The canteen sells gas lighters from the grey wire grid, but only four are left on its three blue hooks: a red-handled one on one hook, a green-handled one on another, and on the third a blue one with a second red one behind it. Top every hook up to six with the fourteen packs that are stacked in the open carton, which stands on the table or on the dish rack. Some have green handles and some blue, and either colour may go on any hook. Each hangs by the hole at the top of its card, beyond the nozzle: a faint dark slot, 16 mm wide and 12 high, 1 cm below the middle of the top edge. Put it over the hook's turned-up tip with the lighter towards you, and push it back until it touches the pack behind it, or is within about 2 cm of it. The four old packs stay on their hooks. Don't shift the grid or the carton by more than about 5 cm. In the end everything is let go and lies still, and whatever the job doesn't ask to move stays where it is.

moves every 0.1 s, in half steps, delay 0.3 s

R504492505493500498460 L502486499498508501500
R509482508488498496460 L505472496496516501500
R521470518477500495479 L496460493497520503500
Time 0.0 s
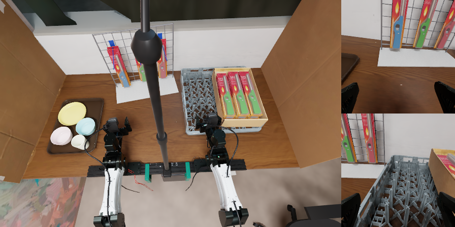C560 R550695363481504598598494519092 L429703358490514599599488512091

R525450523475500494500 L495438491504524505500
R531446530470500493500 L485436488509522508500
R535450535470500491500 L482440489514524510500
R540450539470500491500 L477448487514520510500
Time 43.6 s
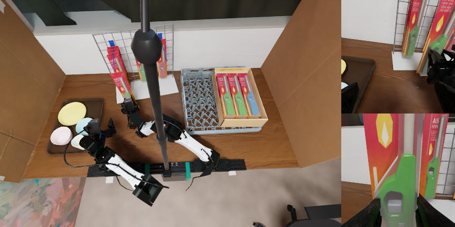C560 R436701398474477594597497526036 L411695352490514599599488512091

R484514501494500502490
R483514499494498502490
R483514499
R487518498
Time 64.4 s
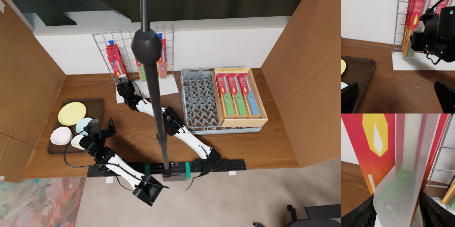C560 R424704431464517592593499537049 L411695352490514599599488512091

R502422449507500508500
R517422429507500508500
R524428414505500509500
R542462417497500503500
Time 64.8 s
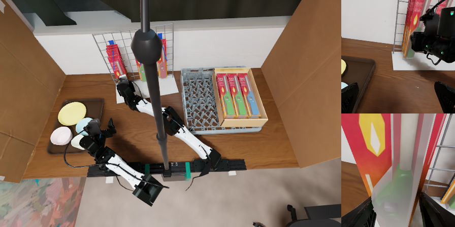C560 R425704430464517592593499537049 L411695352490514599599488512091

R558494428489502499500
R563508448487504498500
R571508466485506499500
R581504477485504499500
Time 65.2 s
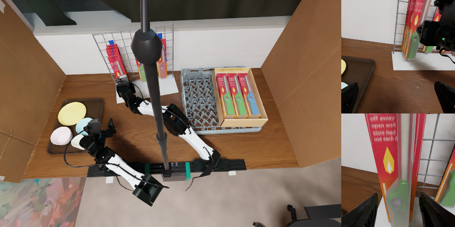C560 R430693419462513591592502538049 L411695352490514599599488512091

R590506485482504496500
R573506493484502497500
R575504492485502499500
R577510483482500497500
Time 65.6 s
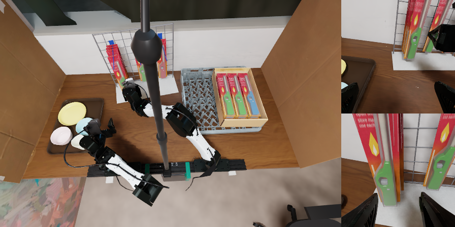C560 R440694412463522591593503537049 L411695352490514599599488512091

R585512476479500494500
R561506482485500499500
R562504484485500499500
R571512480482500496500
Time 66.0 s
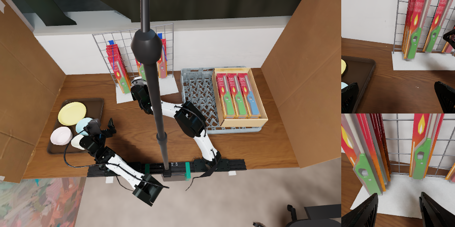C560 R453694412466531589594504534049 L411695352490514599599488512091

R589516481479502494500
R565508487487502498500
R563508486485500499500
R571518480481498494500
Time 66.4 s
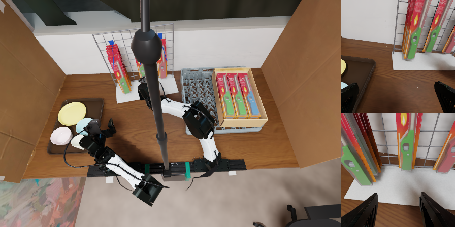C560 R465693410468540586594504533049 L411695352490514599599488512091

R585520478479500492500
R563510486486500496500
R560510484486498496500
R569518479480498492500
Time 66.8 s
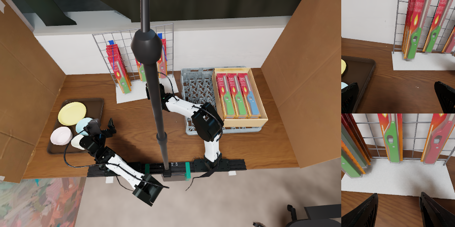C560 R477693409471548583595505531049 L411695352490514599599488512091

R585522478477498489500
R563512486487498494500
R558510485487496494500
R567520480482496491500
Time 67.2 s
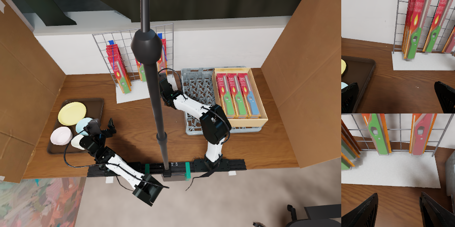C560 R489693408474556579596505528049 L411695352490514599599488512091

R582522479479496488500
R560516484487496492500
R554502486489494493500
R559496487489494493500
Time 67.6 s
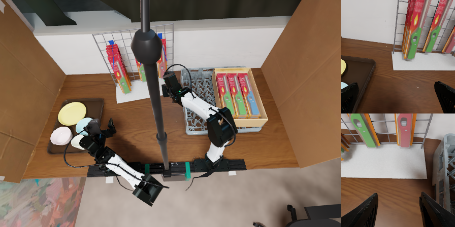C560 R501692407476562574596506526049 L411695352490514599599488512091

R573482493489496493500
R552476499495496497500
R549474501495494497500
R558480496492494494500
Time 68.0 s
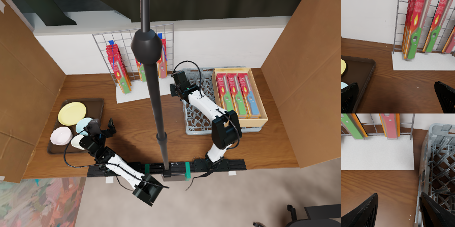C560 R513692406480569569597505523049 L411695352490514599599488512091

R573484493489496493500
R552482498494494496500
R549490501492492494500
R554504499487492494500
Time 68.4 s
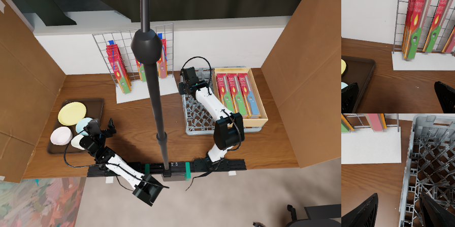C560 R525691405484575564598504521049 L411695352490514599599488512091

R570516502482496491500
R552520504485494492500
R552516504485494492500
R561514499483494493500
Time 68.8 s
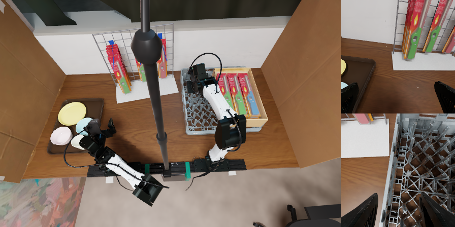C560 R536690405486580559598503518049 L411695352490514599599488512091

R576508500483496493500
R556506505487494494500
R554508503487492494500
R561510501484492495500
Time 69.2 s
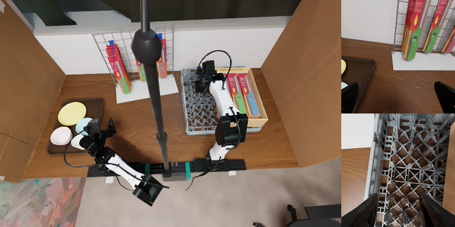C560 R548690404490585551599502516049 L411695352490514599599488512091

R576512500481496494500
R558512504487494494500
R556514503488494496500
R563514498484494495500
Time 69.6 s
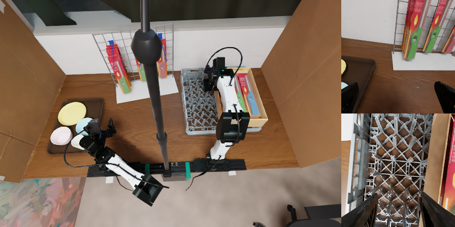C560 R560690403494590544599500513049 L411695352490514599599488512091

R580514499480496496500
R559516501484494495500
R559518501485494494500
R565520498483496493500
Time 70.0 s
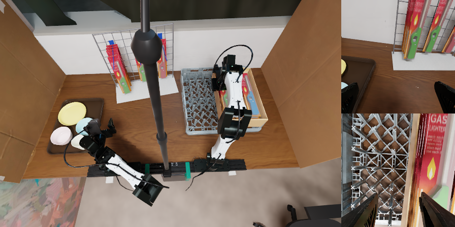C560 R572689401497593536599499511049 L411695352490514599599488512091

R581522496480498492500
R569522498483498493500
R563524498484498495500
R554524499484496497500
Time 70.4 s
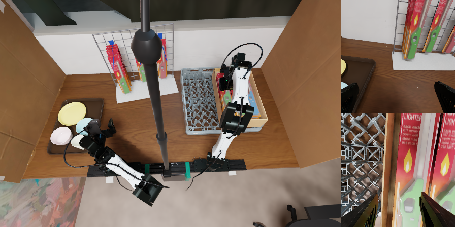C560 R583690400499596529600499509049 L411695352490514599599488512091

R554524499484498497500
R548526499485498499500
R538524500487496498500
R532524500487498500500
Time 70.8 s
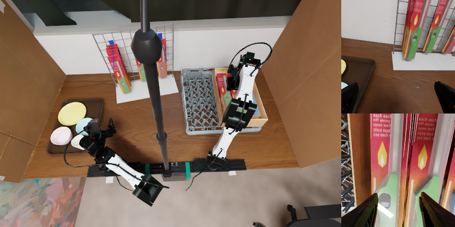C560 R594691400500598522600498507049 L411695352490514599599488512091

R525524498489498499500
R523524499490498501500
R520524497488498502500
R523524499490500501500
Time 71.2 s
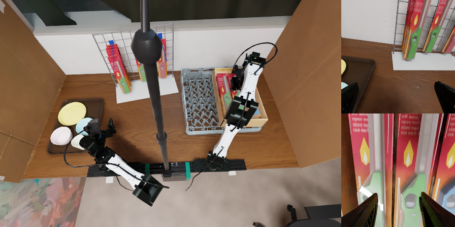C560 R599692399500598517600499505049 L411695352490514599599488512091

R521526499490500501500
R516524499490498501500
R511522501492498501500
R506522500494496500500
